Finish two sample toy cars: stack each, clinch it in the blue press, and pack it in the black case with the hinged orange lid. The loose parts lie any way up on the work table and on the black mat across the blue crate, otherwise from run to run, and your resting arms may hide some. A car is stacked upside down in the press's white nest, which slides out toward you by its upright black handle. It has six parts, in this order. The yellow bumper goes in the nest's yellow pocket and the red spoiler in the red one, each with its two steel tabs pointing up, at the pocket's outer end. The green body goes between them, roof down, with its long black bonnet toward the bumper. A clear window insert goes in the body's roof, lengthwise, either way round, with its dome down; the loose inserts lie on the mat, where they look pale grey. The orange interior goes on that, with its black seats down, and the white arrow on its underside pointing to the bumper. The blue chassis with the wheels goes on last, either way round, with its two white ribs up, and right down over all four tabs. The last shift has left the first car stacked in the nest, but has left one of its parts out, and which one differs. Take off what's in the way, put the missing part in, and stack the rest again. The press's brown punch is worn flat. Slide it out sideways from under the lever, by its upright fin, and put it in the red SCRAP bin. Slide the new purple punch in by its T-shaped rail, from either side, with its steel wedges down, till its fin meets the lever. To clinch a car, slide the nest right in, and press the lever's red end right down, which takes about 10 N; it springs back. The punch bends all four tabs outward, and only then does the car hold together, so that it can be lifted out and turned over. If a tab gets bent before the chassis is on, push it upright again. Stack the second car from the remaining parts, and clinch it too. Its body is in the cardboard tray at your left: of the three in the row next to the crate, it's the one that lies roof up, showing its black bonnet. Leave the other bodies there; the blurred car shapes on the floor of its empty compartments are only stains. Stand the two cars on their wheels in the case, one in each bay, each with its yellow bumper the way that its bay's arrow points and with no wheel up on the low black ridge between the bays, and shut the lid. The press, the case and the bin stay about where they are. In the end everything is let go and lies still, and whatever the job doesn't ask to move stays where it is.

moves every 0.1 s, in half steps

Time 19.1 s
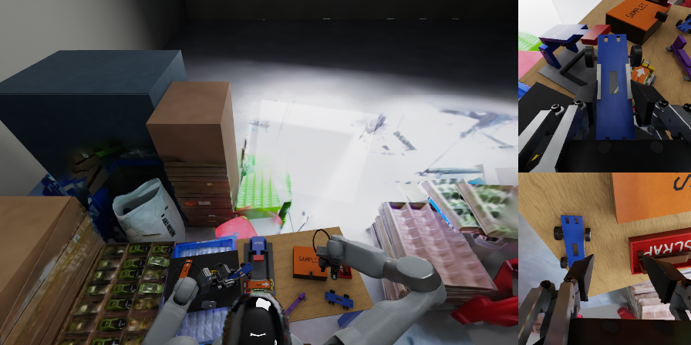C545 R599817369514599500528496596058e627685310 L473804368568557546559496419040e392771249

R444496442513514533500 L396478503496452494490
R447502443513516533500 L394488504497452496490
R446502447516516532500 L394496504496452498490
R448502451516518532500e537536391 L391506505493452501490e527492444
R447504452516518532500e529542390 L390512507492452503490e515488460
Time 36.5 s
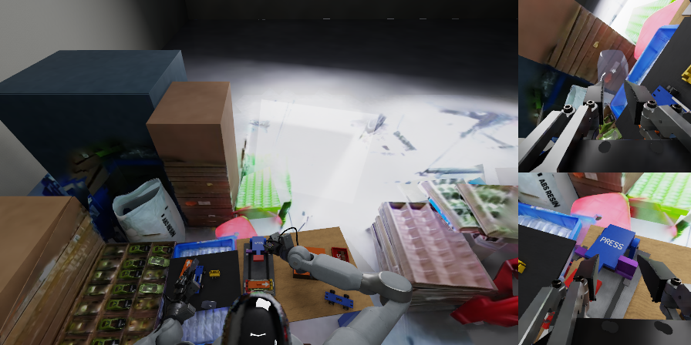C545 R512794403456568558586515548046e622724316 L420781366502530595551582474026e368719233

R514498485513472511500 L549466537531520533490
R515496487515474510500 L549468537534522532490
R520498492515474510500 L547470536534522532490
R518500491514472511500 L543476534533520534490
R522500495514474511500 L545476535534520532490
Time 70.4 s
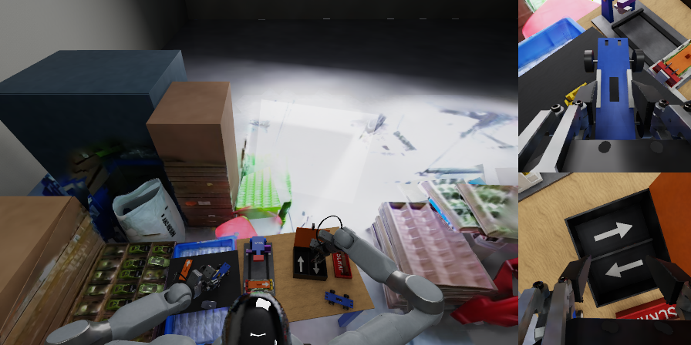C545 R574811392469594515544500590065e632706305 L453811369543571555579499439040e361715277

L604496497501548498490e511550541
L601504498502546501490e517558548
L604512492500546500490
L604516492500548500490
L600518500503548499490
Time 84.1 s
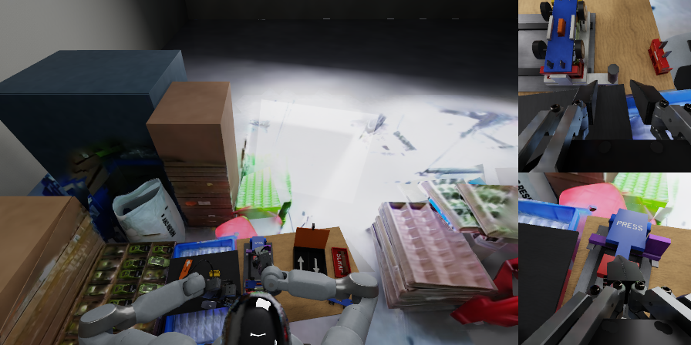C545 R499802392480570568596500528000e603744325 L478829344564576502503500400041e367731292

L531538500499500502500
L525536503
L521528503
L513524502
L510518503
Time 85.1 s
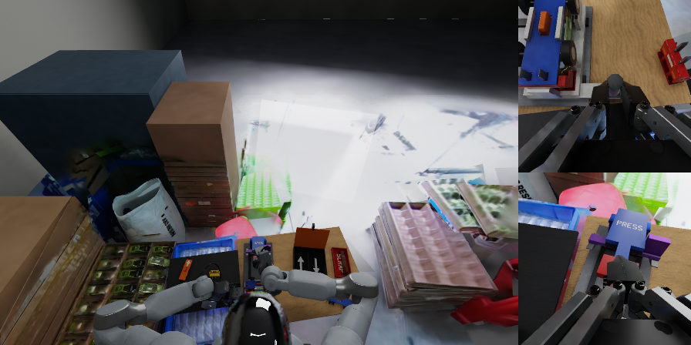C545 R499802392480571568596500528000e603744325 L485838344564577502503500400016e372738297

L502500501500500500493
L502500501500500500493
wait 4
L500500522
L500500542
L500502564
L499500575
L498500579
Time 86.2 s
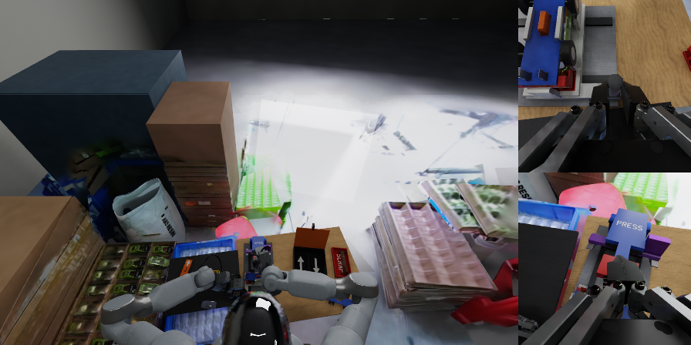C545 R499802392480571568596500528000e603744325 L485838356563577501503500400016e375740303

L498500577
L498500579e527524526
L498500577e530526526
L499500548
L500500542
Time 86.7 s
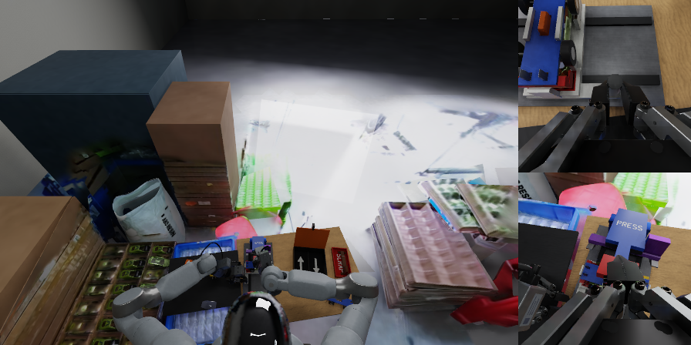C545 R499802392480571568596500528000e603744325 L484838372563577502503500400016e381744309

L500500547
L499502544
L499500535
L499500530
L500500529
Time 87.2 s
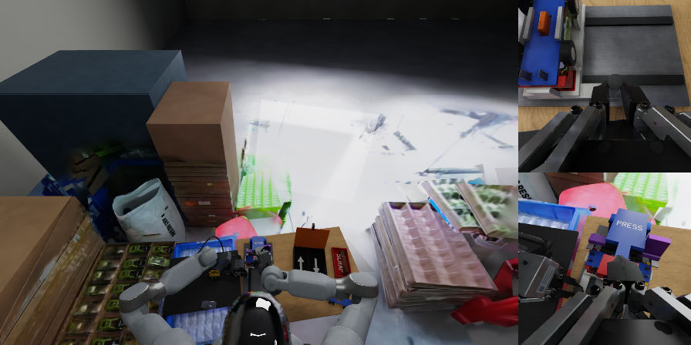C545 R499802392480571568596500528000e603744325 L484838380563577502503500400016e384745313

L500500518
L499500515
L499500515
L500500518
L500500513
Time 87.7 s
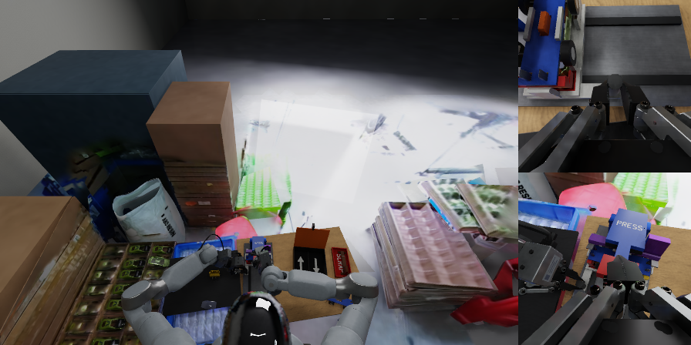C545 R499802392480571568596500528000e603744325 L484838383563577502503500400016e386745315

L500500513
L499500515
L500500513
L499500511
L499500511
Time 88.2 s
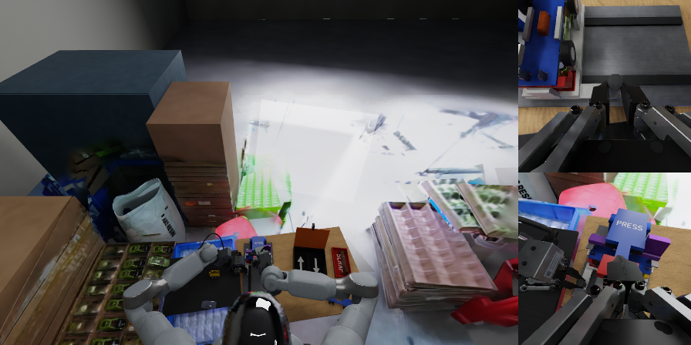C545 R499802392480571568596500528000e603745324 L484838384564577501502499400016e387745316

L499500511
L499500511
L499500511
L499500511
L499500511
L499500511
R502518501 L499500511
R503538499500502500500 L499500511
R504552495 L499500511
R499552493 L499500511
R500548487 L499500511
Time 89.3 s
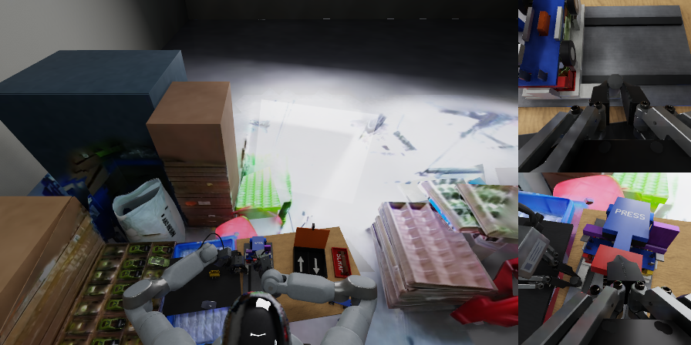C545 R500811392481570569596500527000e603747323 L484838384564577501502499400016e387745316

R499546479 L499500511
R499538479e496522485 L499500511
R501536480e496522485 L499500511
R500534482 L499500511
R499534484 L499500511
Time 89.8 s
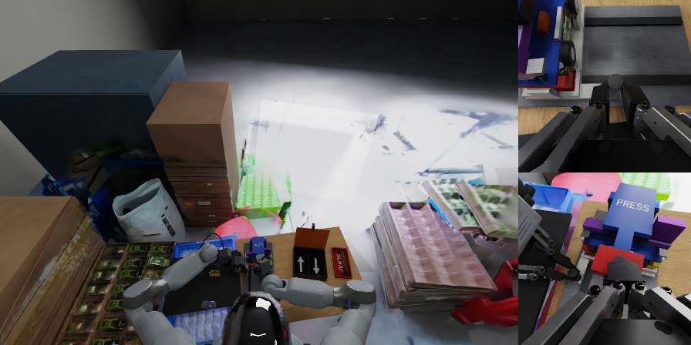C545 R500817390481570569596500527000e602751320 L484838384564577501502499400016e387745316

R500526487 L499500511
R499524488 L499500511
R499526488 L499500511
R500528487 L499500511
R502526487 L499500511
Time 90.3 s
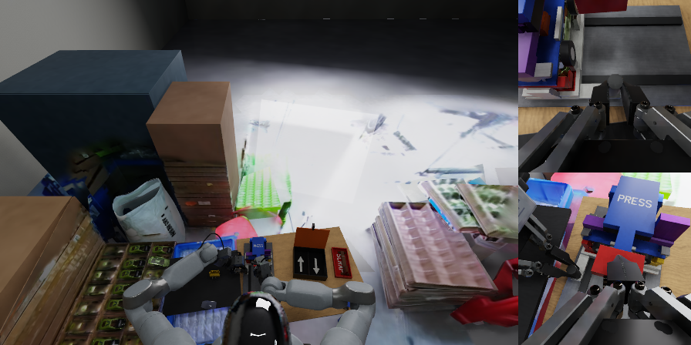C545 R500820389481569569596500527000e602752319 L484838384564577501502499400016e387745316

R502526487 L499500511
R502528487 L499500511
R502524487 L499500511
R501518489 L499500511
R501514489 L499500511
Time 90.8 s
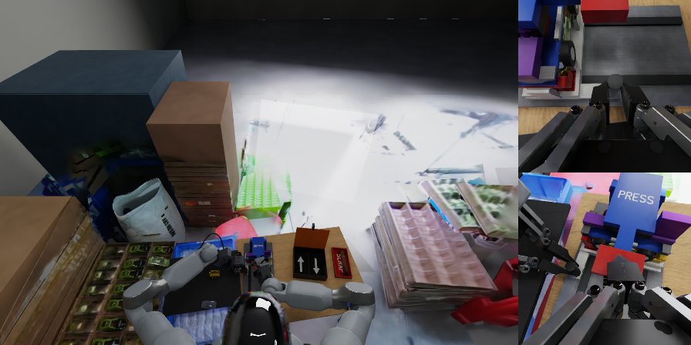C545 R500822389481569569596500527000e602753319 L484838384564577501502499400016e387745316

R501514489 L499500511
R501514489 L499500511
R501514489 L499500511
R501514489 L499500511
R501514489 L499500511
R501514489 L499500511
R501516489 L499500511
R501520489 L499500511
R501522489 L499500511
R502524487 L499500511
R502528486 L499500511
R502530486 L499500511
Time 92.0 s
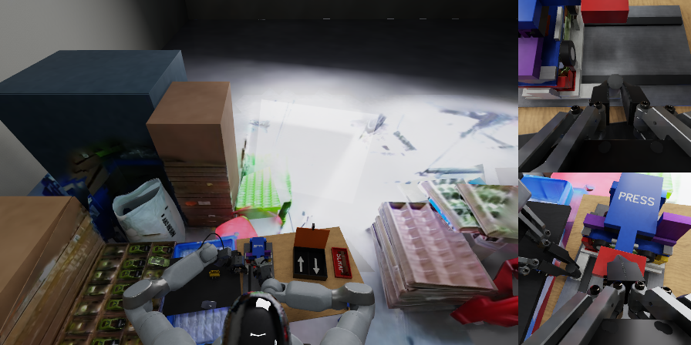C545 R499822389480568570596500527000e602753319 L484838384564577501502499400016e387745316

R503532484 L499500511
R500500500500500500500 L499500511
L499500511
R499504497 L499500511
R499504497 L499500511
R502504496 L499500511
R504480497496500498500 L499500511
R505454498492500498500 L499500511
R501428512 L499500511
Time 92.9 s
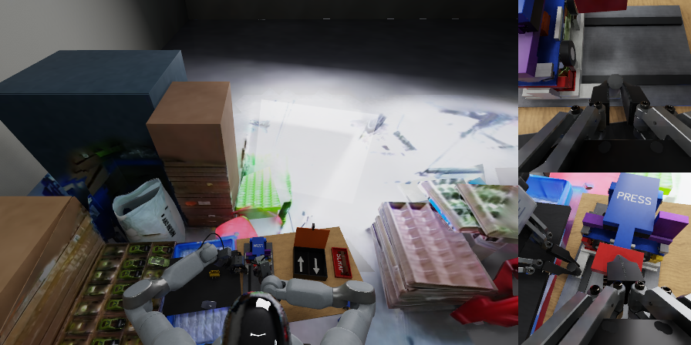C545 R500818389481571568596500527000e602751320 L484838384564577501502499400016e387745316

R497412525 L499500511
R497428516 L499500511
R497444507e502496501 L499500511
R498472499e499504497 L499500511
R496488498 L499500511
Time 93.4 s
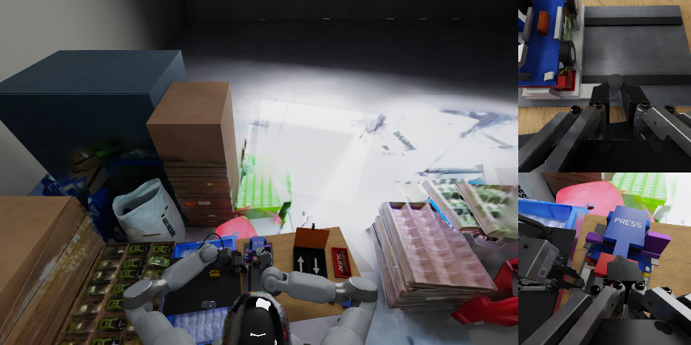C545 R500804392481570568596500527000e603748322 L484838384564577501502499400016e386745316

L500500491
L501500470
L503500444
L503500428
L504500422
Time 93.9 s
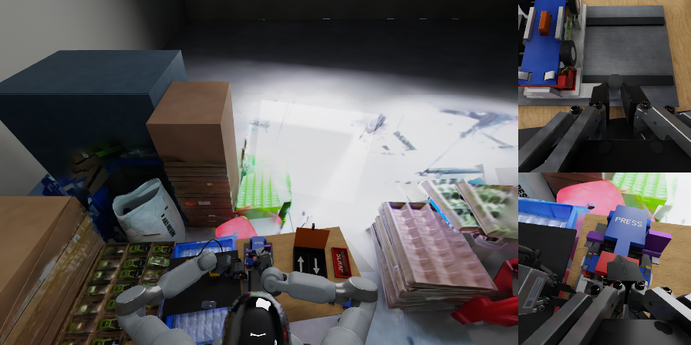C545 R500804392481571568596500527000e603748322 L484838374564577503504500400016e381745309

L503500419
L503500419e475504450
L504500422e477504451
L504500427
L503500430
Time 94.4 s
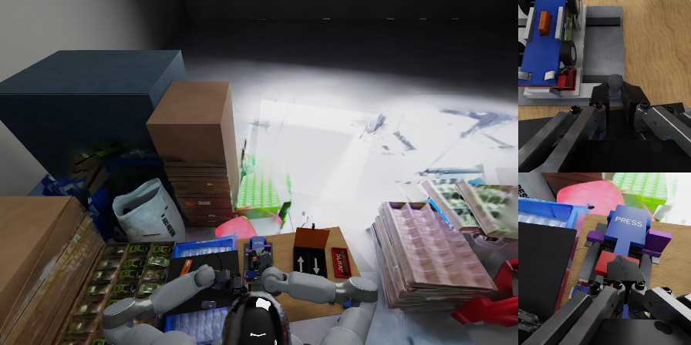C545 R500804392481571568596500527000e603748322 L485838356564577503504501400016e375744299

L504500442
L504500451
L503500461
L502500468
L501500474
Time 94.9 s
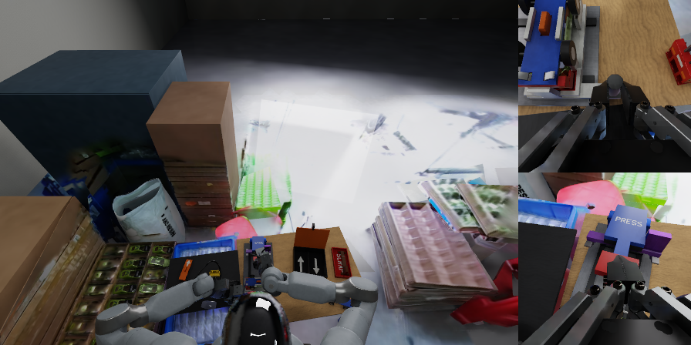C545 R500804392481571568596500527000e603748322 L485838347563577503504501400016e373742294

L501500479
L502500486e499506488
L502500492e500506491
L501500494
L500500496
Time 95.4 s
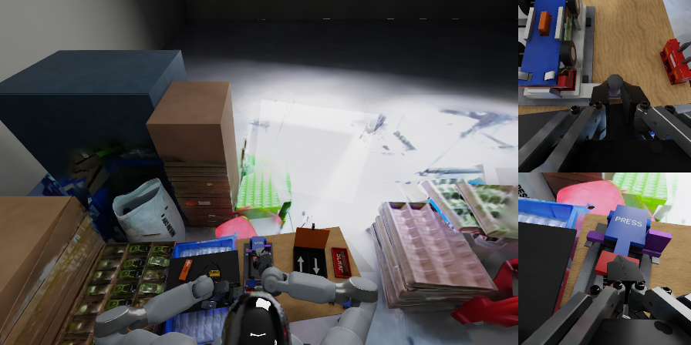C545 R500804392481571568596500527000e603748322 L485838345563577503504500400016e372743293

L502500496
L502500496
L500500496
L500500496
L502500496
L502500496
L500500496
L500500496
L502500496
L502500496
L500500496
L500500496
L502500496
L502500496
L500500496
L500500496
L502500496
L502500496
L500500496
L500500496
L502500496
L502500496500502500524
L500500496500502500524
L502500496500500500518
L501500498500500500505
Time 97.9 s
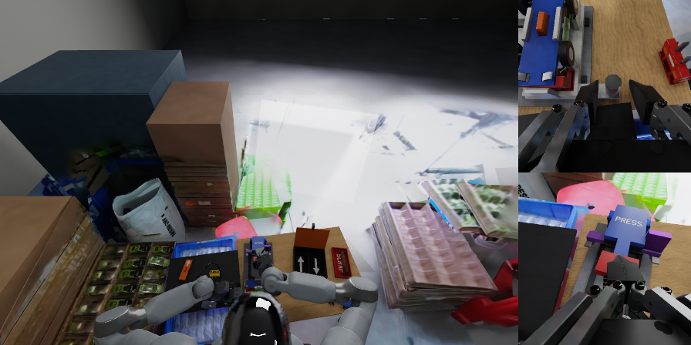C545 R500804392481571568596500527000e603748322 L485838345563577502503500400039e372742293

hold
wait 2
R511498501 L485482499
R521496501 L470462499
R534490503 L471434524501500503500
R539484503 L482414542501500507500
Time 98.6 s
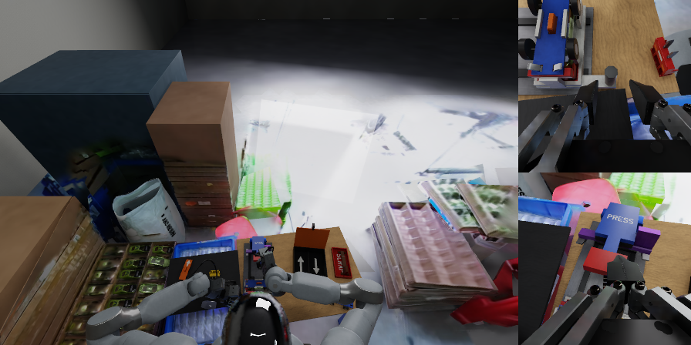C545 R505804392481571568596500527000e608746319 L480830346561579501503499400039e370738292

R545482504 L522424570503500512522
R544480501 L557444585502500514522
R538482500 L568466575502502510515e558540586
R530484501 L549488564502500510500e553530570
R522486500 L534506541500498509500
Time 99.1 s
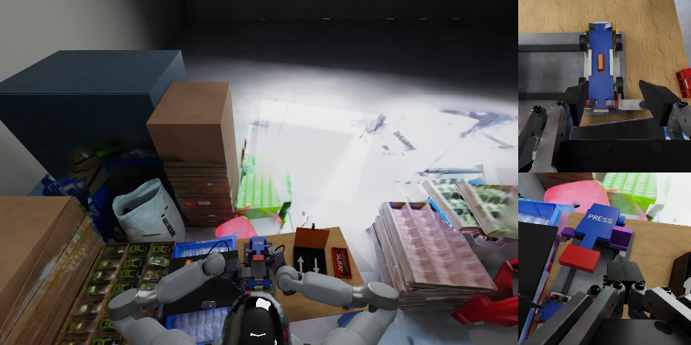C545 R516800392481571568596500527000e616741314 L492821362552585501503500400061e380743308

R520488501 L526510528501500507500
R506490501 L511510514
R502494501 L504502506
R497496501 L496500503
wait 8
L511518505
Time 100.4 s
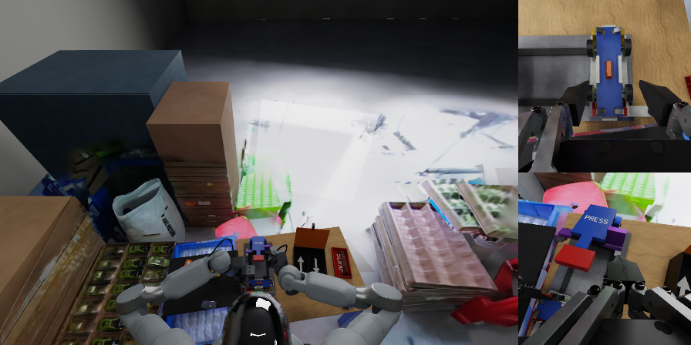C545 R517799391481571568596500527000e618739312 L494822365550587501503500400061e384745313

L521536508502498501500
L527542504
L523540498
L520532501
L516526499e513500515
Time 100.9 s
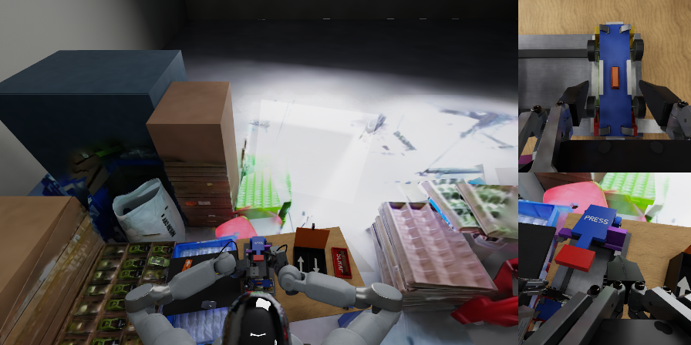C545 R517799391481571568596500527000e618739312 L499831366550587502504501400061e388749315

L512520499e510494516
L508514502
L508506502500500500468
L507502499498500499468
L505500498498500499479
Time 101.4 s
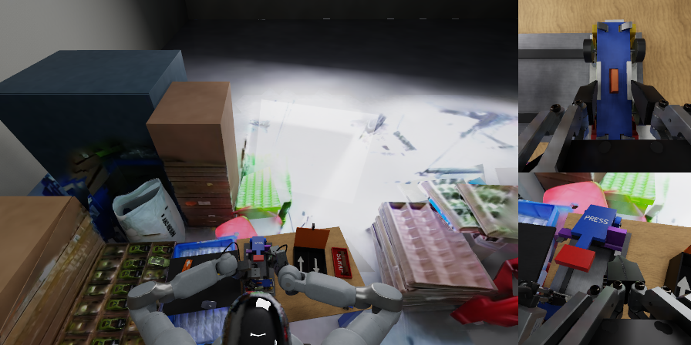C545 R517799391481571568596500527000e618739312 L500834366549587502504500400040e389749316

L503500499500500500490
L503500499500500500490
L503500499500500500490
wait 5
L503484499
L503470499
L501440503500500496490
L496420505499500493490
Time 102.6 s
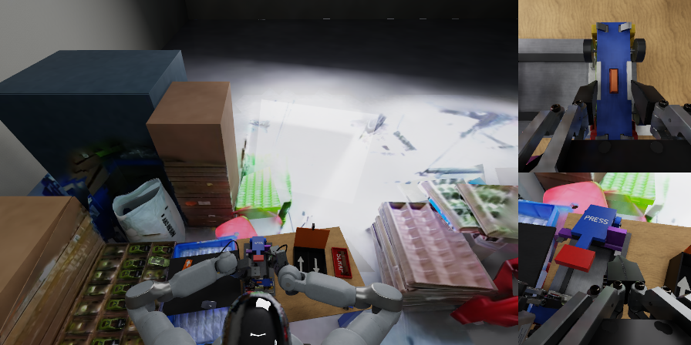C545 R517799391481571568596500527000e619739311 L500826365550587501504499400040e387746316

R500496500503496508500 L472414513491494478490
R500492500503494517500 L453418515481490462490e440460449
R506492496504490529540 L432430530477484460490e445464444
R502486496508486539540 L435432533477484460490
R511490496506486543540 L440430542478484458490
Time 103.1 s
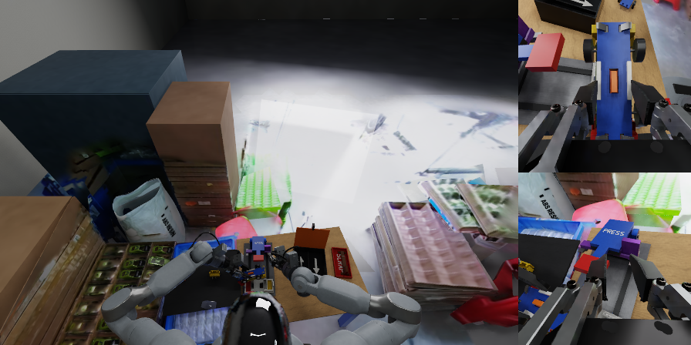C545 R515795391456558568589524538034e627734301 L489805369577564492509477403040e377739306

R512490497507484546539 L438434546478484458490
R517492502508484544526 L444434557478484458490
R520496501508486544514 L449436564477484460490
R517494502508486544500 L469438574478484458490
R519498502506486543500 L485440577478484458490
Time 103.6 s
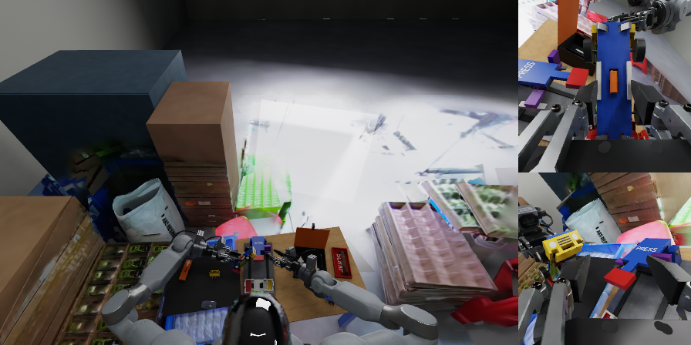C545 R515789390425525561563555555066e632732290 L479787383596527493507453412040e378743306

R515494505508486544500 L514450576478486458490
R513496506507486546500 L536456573478486458490e558560532
R508496506507484546500e466568510 L560468556476486457490e563568521
R509498509508486544500e455576514 L568474544476484457490
R507500512507490537500 L563486526479488465490
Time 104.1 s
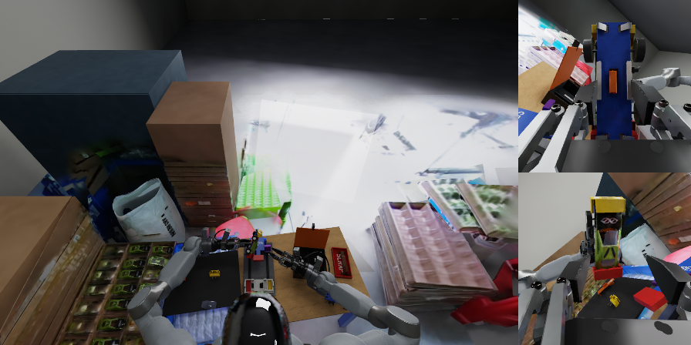C545 R515783389413485547525569568066e625745292 L493778397599490504496435424040e392756312

R506504512506490529500 L555488515484492472490
R504502511503494521500 L538490514490492480490
R502508510501496516500 L529492509493494483490
R503506504500498509500 L511494505496496489490
R503510504 L501494503
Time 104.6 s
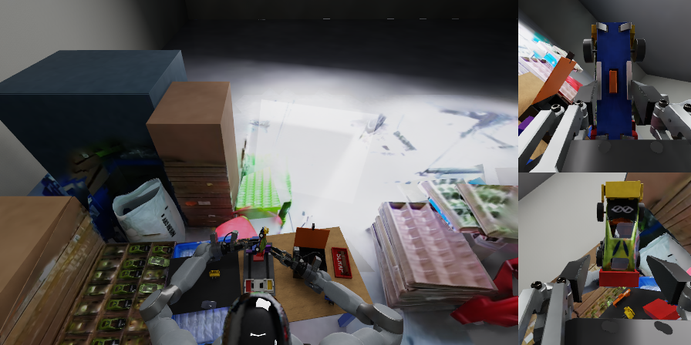C545 R515783390414470542510570571066e618753296 L502777399597477509490429430040e400764312

R504506502 L496492505
R502504501 L496492505
L495492502
L495492502
L496492503
L496492503
L495492502
L495492502
L496492503
L496492503
L496492503
L495492502
L495492502
L497494501
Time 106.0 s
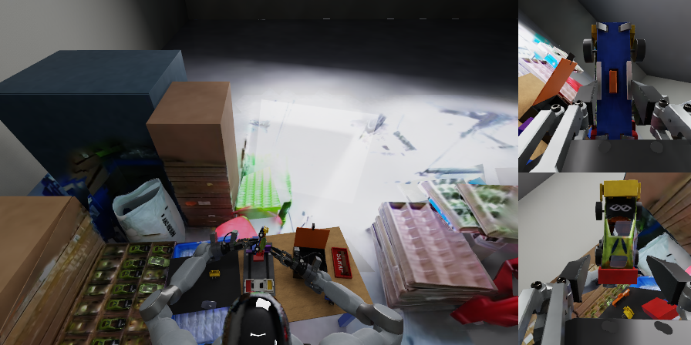C545 R515783391415470543511570571066e618753296 L502777399597476510490430430040e400764312

L497494501
L497494501
L497494501
L497494501
L498496499
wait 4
R486492511
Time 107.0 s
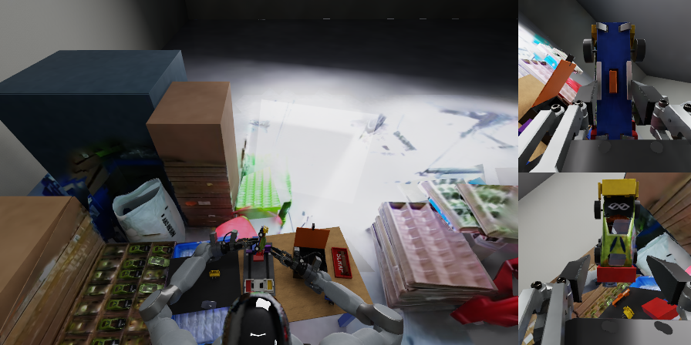C545 R515783391415471543511570570066e618754297 L502776399596476510490430429040e400764312

R471484524
R460478523
R460480518500498500500
R468486511
R471486508
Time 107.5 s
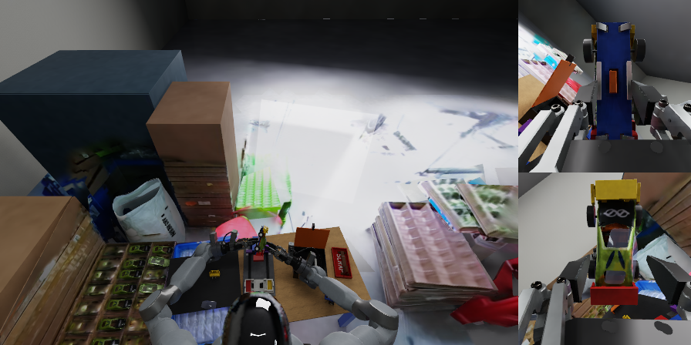C545 R508780396415471544512571570066e615754300 L502776399596476510490430429040e400764312

R478490505
R480490504
R487494500500498500469
R490496497499498502468
R495498497500498500478
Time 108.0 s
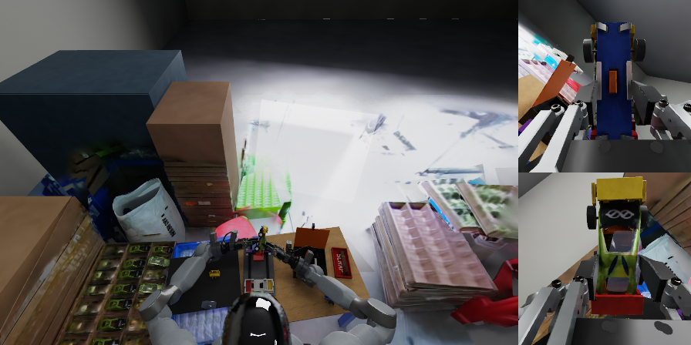C545 R505779397415471543511571570046e614755301 L501776399596476510490430429040e400764312

R495500497500498500490
R495500497500498500490
R496500498500500500490
R496500498
R496500498
R496500498
R496500498
R496500498
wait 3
L500500500500500500514
L500500500500500500513
L500502500500500500510
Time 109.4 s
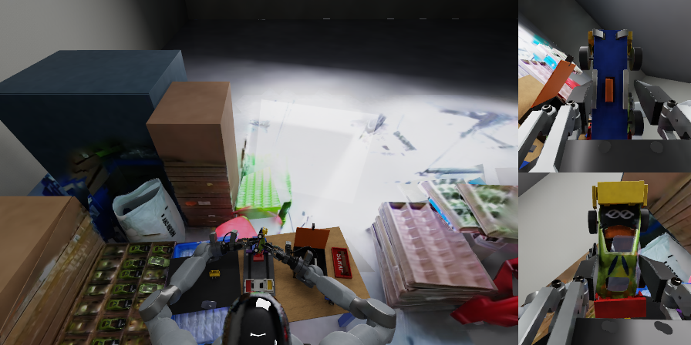C545 R505780397414472543511571569046e614755301 L501776399596475510489430429051e400764312

R502494501
R501494503
R501494503 L501504503
R503496504 L501504503
R503496504 L476510499
R503496504 L451516496
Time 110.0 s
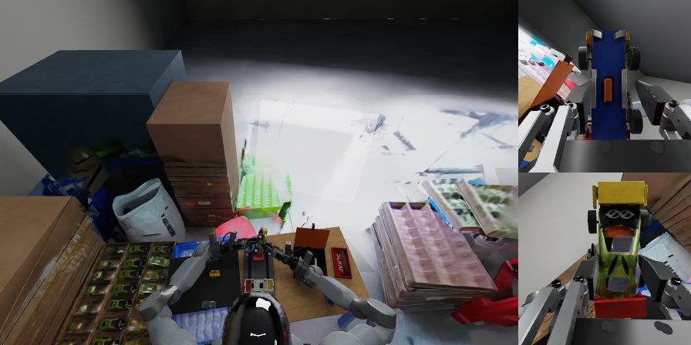C545 R504780397414472543511571569046e614755301 L499776399596474509488430429052e399763312

R503496504 L431524496506502512500
R503496504 L427530494512506521500
R515500496 L440522495521512530525
R529506490 L452520493527516535525
R531512491491504487490 L458516491532518535517
